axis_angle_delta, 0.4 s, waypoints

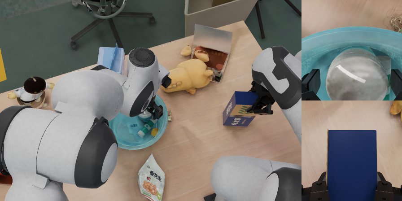R 253 -380 178, 15 33 -93, 92 -38 2, 38. L 395 -86 56, -1 0 -100, -88 -47 1, 80. Camera -88 71 1219, 39 -15 -91, -35 -94 0

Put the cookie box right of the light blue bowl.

right position: -0.9 -0.5 -1.8; rotation: -0.50 0.65 0.57 2.1; gripper: 0.0
left position: -0.1 0.1 0.3; rotation: 0.13 -0.96 0.25 0.7; gripper: 8.0
